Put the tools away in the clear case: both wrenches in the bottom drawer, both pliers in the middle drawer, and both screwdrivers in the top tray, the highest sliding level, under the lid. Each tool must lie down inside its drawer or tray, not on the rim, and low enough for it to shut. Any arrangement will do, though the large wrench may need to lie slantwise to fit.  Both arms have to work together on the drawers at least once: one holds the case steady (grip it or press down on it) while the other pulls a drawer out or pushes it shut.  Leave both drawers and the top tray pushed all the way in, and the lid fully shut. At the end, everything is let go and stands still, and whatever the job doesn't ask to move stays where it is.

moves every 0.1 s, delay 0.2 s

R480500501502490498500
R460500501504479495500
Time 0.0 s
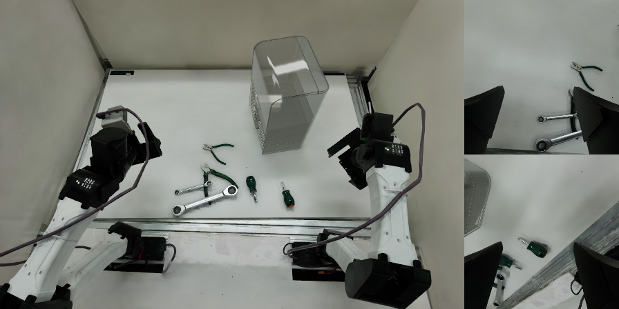C561 R579681338520589542559523422088 L429668351498549587597478515087

R443499501506470493500
R440497503509469491500
R443495509512471491500
R442497514513471491500
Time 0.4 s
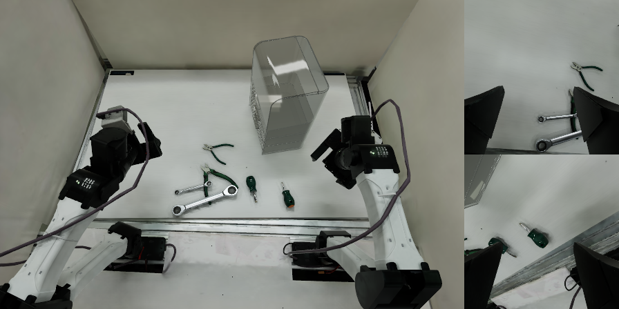C561 R565682338511588546576522439088 L429668351498549587597478515087

R439498522515472492500
R435500529516472493500
R433504535516473494492
R431505538517474495492
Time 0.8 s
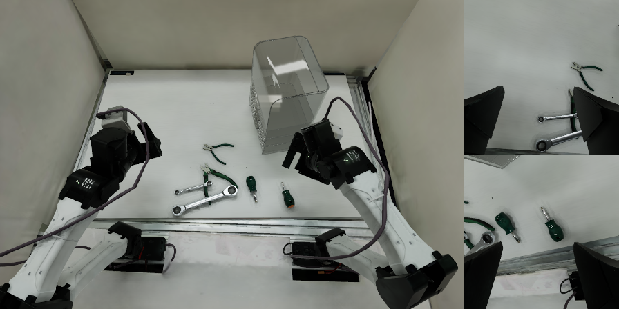C561 R544682339498583555594521472088 L429668351498549587597478515087

R432508540517475496486
R432509540518476497491
R434510541517477497486
R435510542517477497491
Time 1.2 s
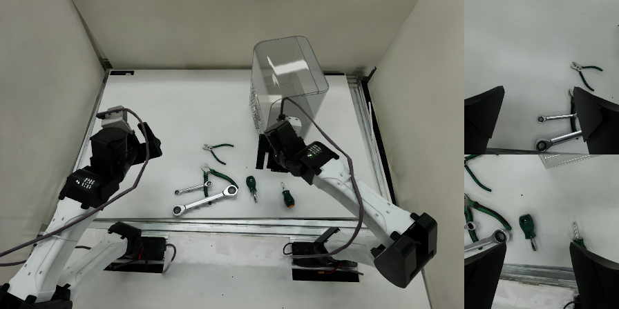C561 R524687346486580559599517502076 L429668351498549587597478515087

R436511542516477497486
R433508543516477498492
R429504542515475500487
R427503541515474501492
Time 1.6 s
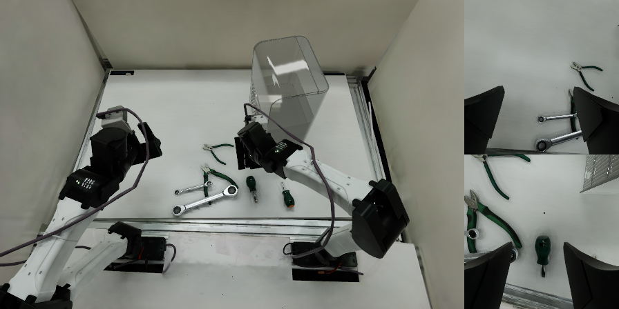C561 R508698355478578559597508525060 L429668351498549587597478515087

R427505539514474502484
R429508537513474502490
R443513528510481503493
R457517520508487503500
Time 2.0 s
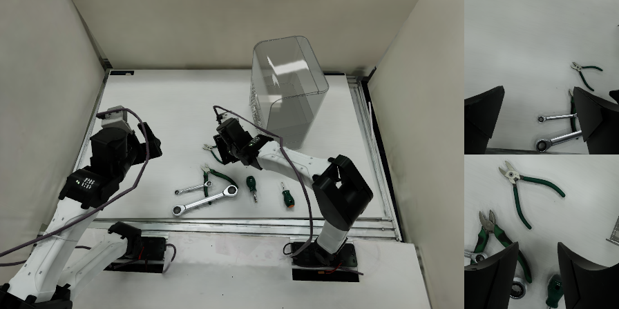C561 R490706365468575558589502546045 L429668351498549587597478515087

R473507512506493504500
R480495510506496505500
R483486509506497505500
R484484508506498505500
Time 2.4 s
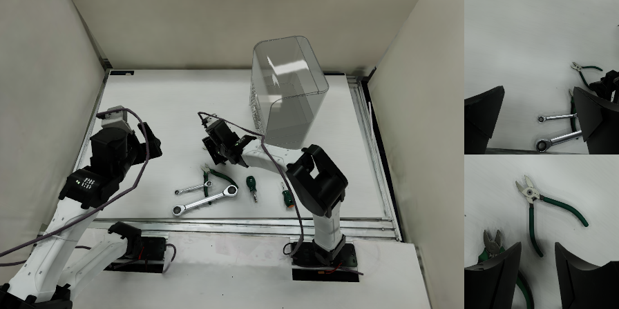C561 R482715369463575555583499556041 L429668351498549587597478515087

R485485507506498505500
R486485507506498505500
R487486507505498504500
R491489506504499503500
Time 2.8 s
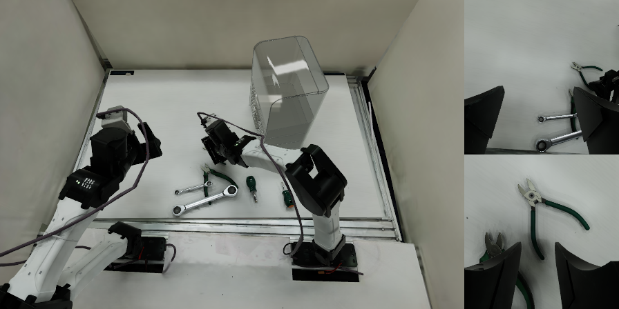C561 R480715370462574556582499557041 L429668351498549587597478515087

R495493504
hold
R502502499
R503503498
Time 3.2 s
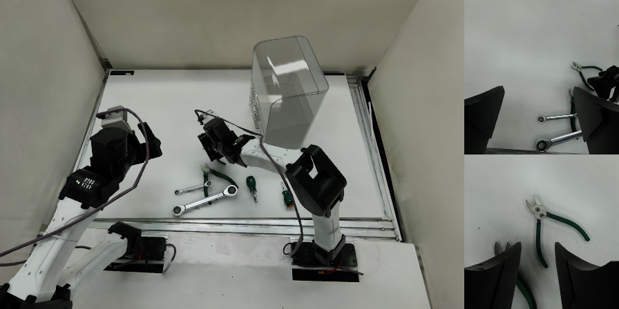C561 R477711372458569559581500558041 L429668351498549587597478515087

R503503498
R503503498
R502503498
R502503498
R503503499
R503503499
R503503499
R502512498500499500500
R501521498500498501500
R502530497
R500534498499498500500
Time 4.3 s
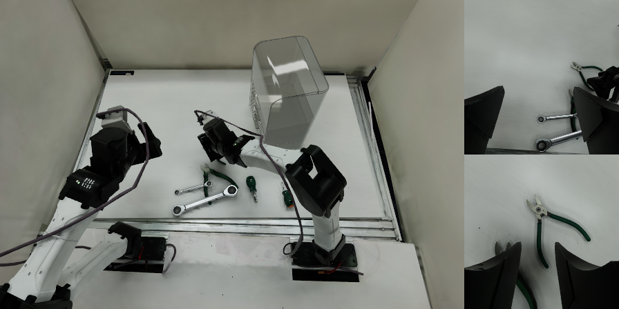C561 R477712372458569559581500558041 L429668351498549587597478515087

R498528500
R497521501
R497514501
R497510501
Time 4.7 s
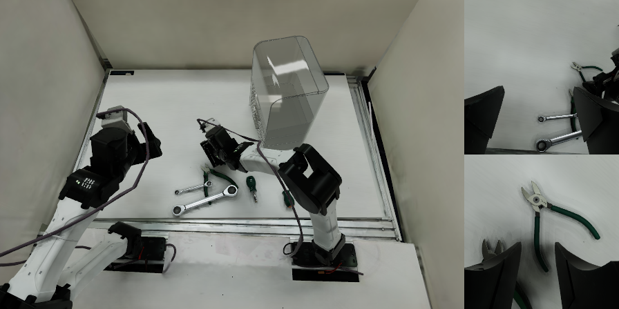C561 R479721370459571558581499559041 L429668351498549587597478515087

R497509501
R498508500
R499507500
R499506499
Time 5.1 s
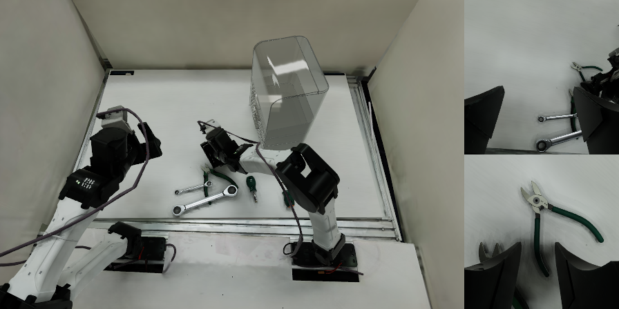C561 R478723371458570558581499559041 L429668351498549587597478515087

R499506499
R500507499
R500506499
R501505499
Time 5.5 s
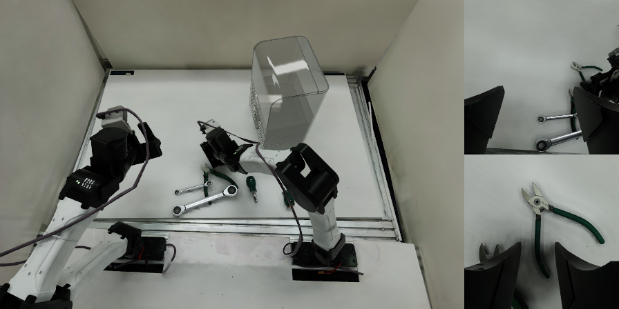C561 R478723371458570558581499559041 L429668351498549587597478515087

hold
hold
hold
hold
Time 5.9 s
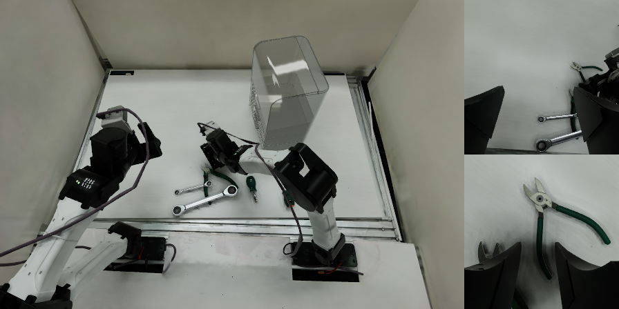C561 R477725370457570557580500560041 L429668351498549587597478515087

hold
R500499500500500500460
R500499500500500500460
R500499500500500500472
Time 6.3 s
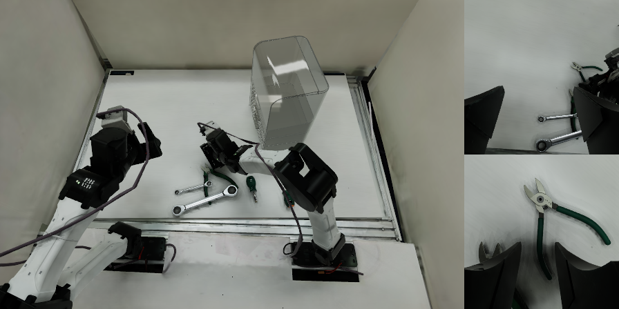C561 R477725370457570557580500560035 L429668351498549587597478515087

R500499500500501500495
R500500500500501499495
R500499501500501499495
R501500501
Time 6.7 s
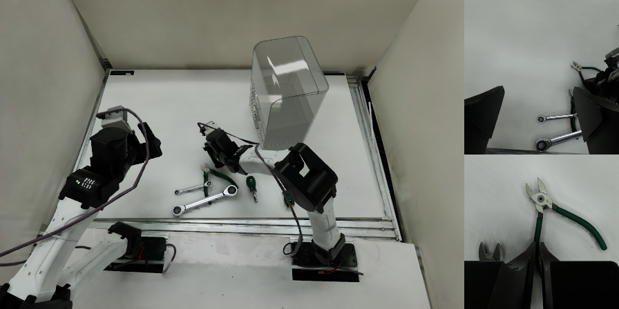C561 R477725370457570557580500560005 L429668351498549587597478515087

R501499502
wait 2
R502489500 L525495520510513498500
R504479499499501498495 L550491540519526497500
R509458495 L565499550521535498500
R513437492 L572504551521539499500
R528428482502501502495 L571505547521540500500
R538425476504501505495 L570504543521540500500
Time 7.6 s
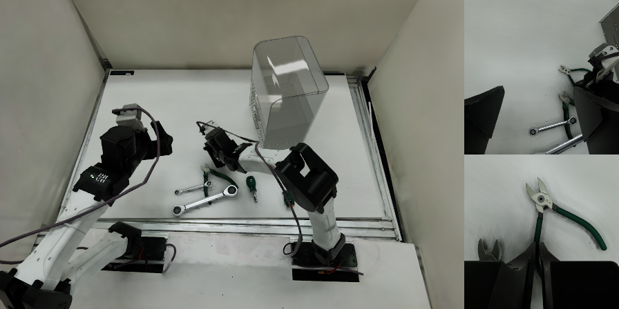C561 R479723369460574555580499560005 L439673360515544589597476495087

R552437470504501505495 L569503540521540500500
R565457466 L569505539521540500500
R571472469 L567512535518540501500
R571478470 L566515533516540501500
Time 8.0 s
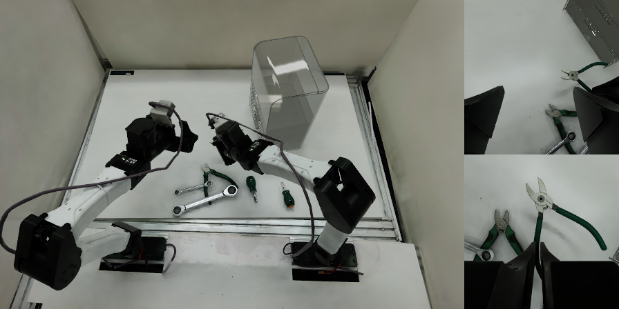C561 R490702362458570558581500559006 L457685372544539581590478461087

R570480471498496499495 L566512533516540500500
R569480471498494499495 L566507536516540499500
R569480474499495500495 L566504537518540497500
R569481477499497500495 L566504537519540497500
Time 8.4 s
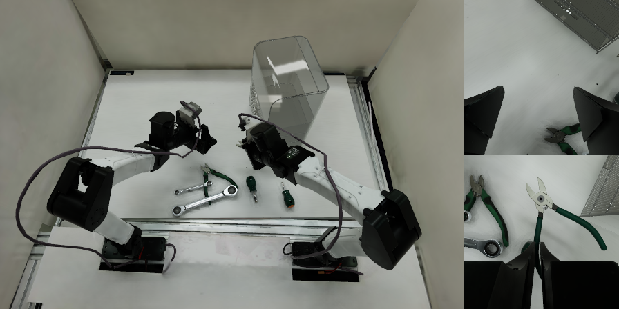C561 R512693354461570560583499556006 L474701381568540562572481433087

R546490481499497500495 L564507537518539497500
R521498485498495500495 L563510536517538497500
R501507487497492500495 L559508533514533498500
R494510489496492501495 L554510527510528499500
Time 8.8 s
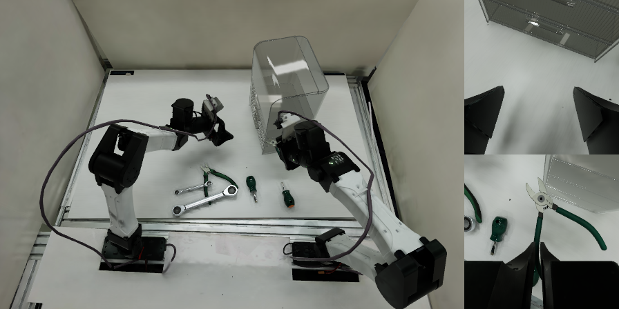C561 R534685351464568564586498551006 L492709395586533539545487412087

R495507493498494501495 L547504515506519500500
R495506495499496501495 L543499506503513500500
R496504496499497501495 L529497497501508500500
R497501499 L518495496501505499500
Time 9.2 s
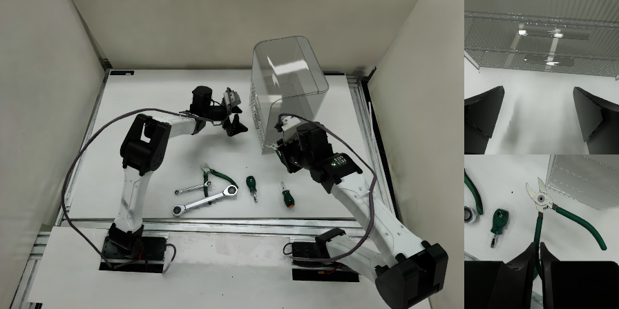C561 R534687348462570560584499555006 L508713406593529522524496403087

R497498501 L507496497501503499500
R498498501 L503496499
R499498502 L502496500
R499497502 L502496500
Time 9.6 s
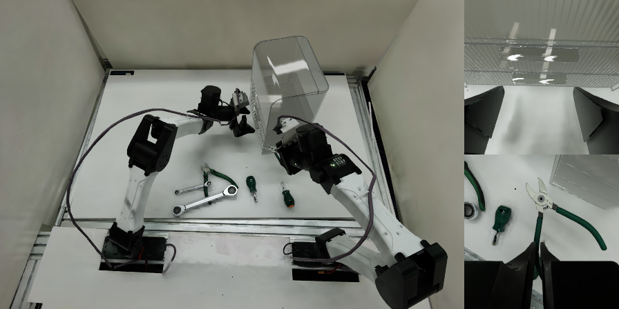C561 R533688347460571558583500556006 L514713404594529518520497402087

R499498502 L502496500
R499498502 L502496500
R499498502 L501497500
R500498501
hold
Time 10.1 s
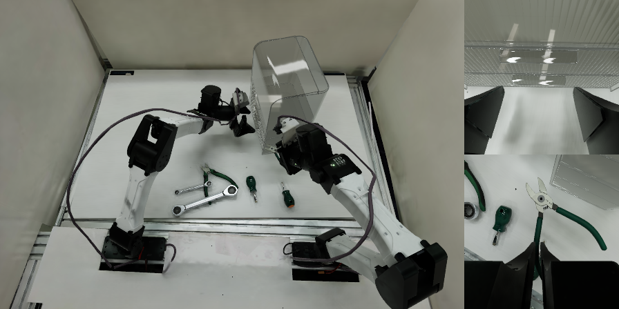C561 R533688348460571558583500556006 L514712404594528517519497402087

hold
hold
L504502502
L508502503
L513503504499499501500
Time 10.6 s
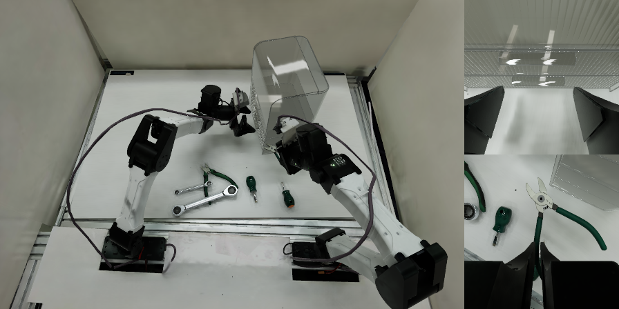C561 R533687348460570559583500556006 L514712404595528516518498402087

L514504503
L511504501
L508504500498498501500
L503503500498497501500
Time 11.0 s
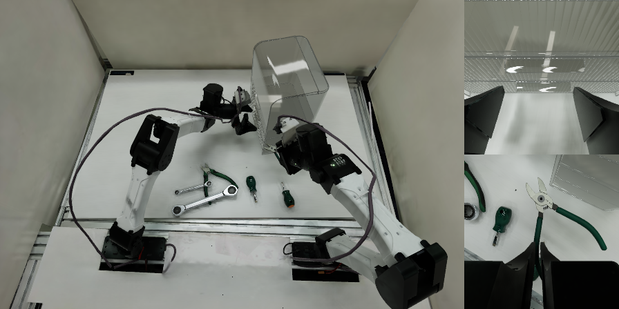C561 R533687348460570559583500556006 L517712406595527516517498401087

L501502502499497501500
L501501502499497501467
L501501502499497501467
L501501501499497501475
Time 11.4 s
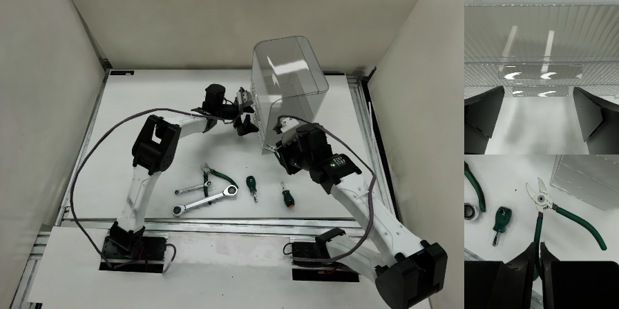C561 R533687348460570559583500556006 L518713405595528516517498401083

L500500504500496501486
L500500504500496501486
L500500504500496500486
L493500502500497500490
L485500501500497500490
L477499498500497500490
L469499495
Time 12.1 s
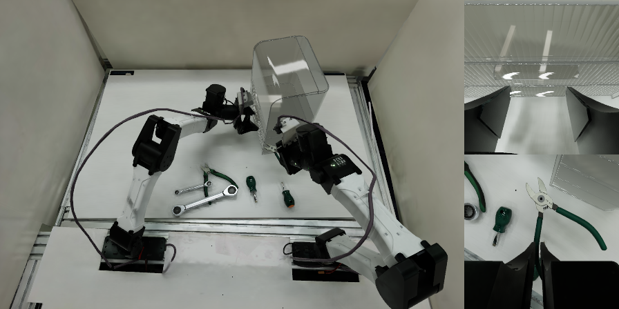C561 R533687348460570559583500556006 L518713404595528514516497401069

L454499490
L441499488
L433499486
L429498486
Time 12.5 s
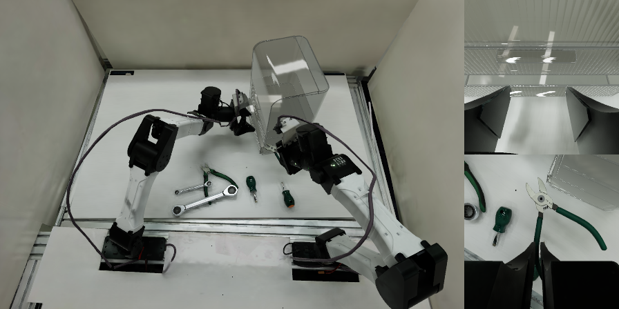C561 R533687348460570559583500556006 L514713403595527517518497402069

L436498488
L441498489
L450498491
L455497492
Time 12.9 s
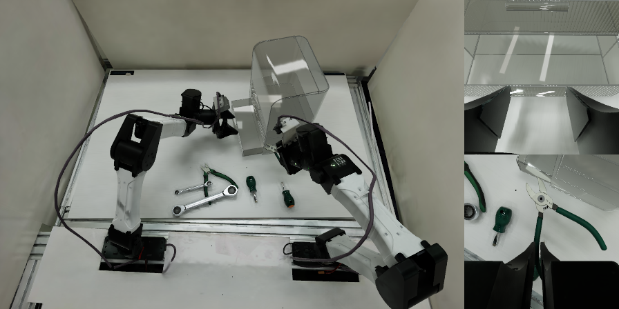C561 R533687348460570559583500556006 L496713400595527517519497402069

L466497494
L474497495
L481497496
L484497496
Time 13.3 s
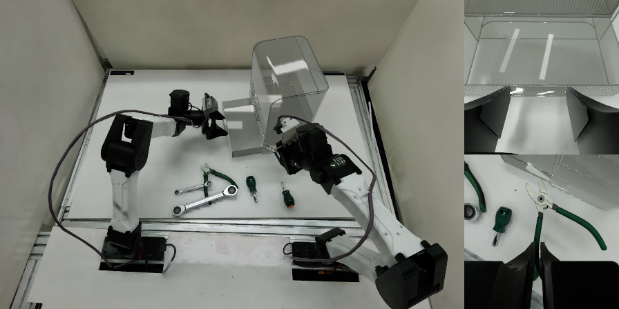C561 R533687348460570559583500556006 L488713399595527516518497402069

L484497496
L484497496
L486497496
L492497498
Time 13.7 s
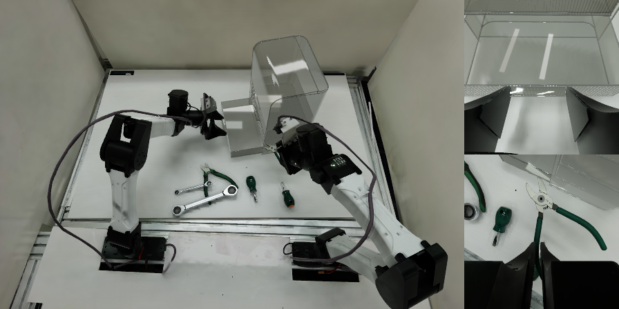C561 R533687348460570559583500556006 L486713399595527516518497402069

L497497499
L501497500
L501497500
L501497500
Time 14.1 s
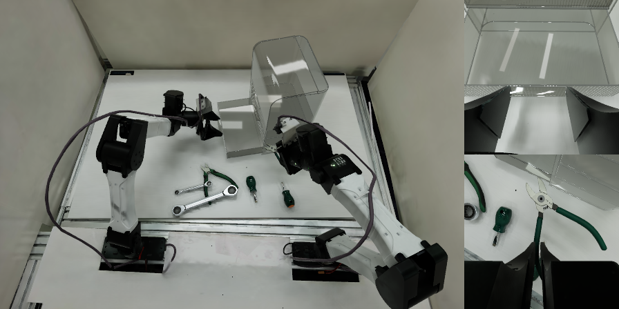C561 R533687348460570559583500556006 L483713398595527516518497402069

L501497500
L501497500
L501497500
L501497500
L501497500
L501497500
L501497500
L501497500500500500519
L501497500500500500519
L501497501501500500517
L504500498502503499500
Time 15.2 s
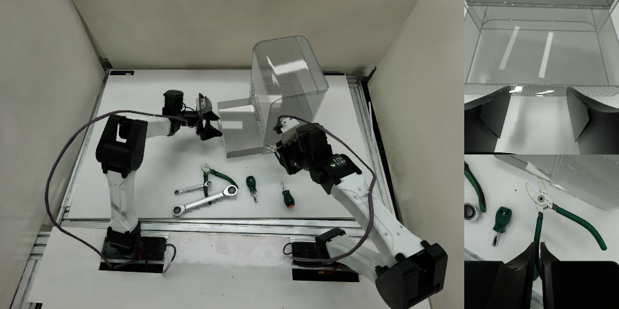C561 R533687348460570559583500556006 L483713398594528518520496402078

L506504496502504499500
L506504496502504499500
L505504496502504499500
L499502491500504501500
L493500487499503503500
L489499481497502506500
